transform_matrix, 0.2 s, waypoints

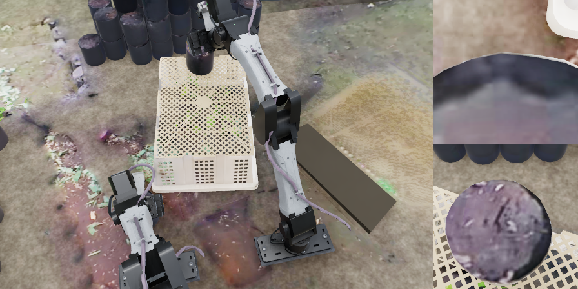R 578 -66 319, 70 15 -69, 21 -98 0, 88. L 193 218 74, 47 -1 -88, -1 -100 0, 80. Camera -304 95 1084, 55 -12 -83, -21 -98 0
right matrix: 0.677 0.210 0.705 0.578 0.149 -0.978 0.148 -0.066 0.720 0.004 -0.694 0.319; gripper: 0.088
left matrix: 0.884 -0.009 0.468 0.193 -0.006 -1.000 -0.008 0.218 0.468 0.004 -0.884 0.074; gripper: 0.080

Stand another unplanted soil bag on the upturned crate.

right matrix: 0.679 0.224 0.699 0.578 0.155 -0.975 0.162 -0.066 0.718 -0.001 -0.696 0.319; gripper: 0.089
left matrix: 0.879 0.002 0.476 0.193 0.002 -1.000 0.000 0.218 0.476 0.001 -0.879 0.078; gripper: 0.067
